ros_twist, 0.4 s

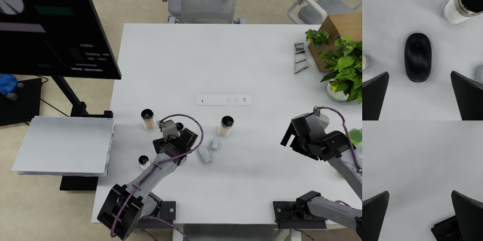R 220 -266 200, 50 -27 -82, -47 -89 0, 87. L 237 224 97, 59 21 -78, 36 -93 2, 86. Camera -124 193 1064, 46 -1 -89, 0 -100 1

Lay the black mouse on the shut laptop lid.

right_twist: {linear: {x: 0.000, y: 0.000, z: 0.000}, angular: {x: 0.00, y: 0.00, z: 0.00}}
right_gripper: {position: 0.087}
left_twist: {linear: {x: -0.010, y: -0.013, z: -0.023}, angular: {x: 0.00, y: 0.01, z: -0.04}}
left_gripper: {position: 0.087}
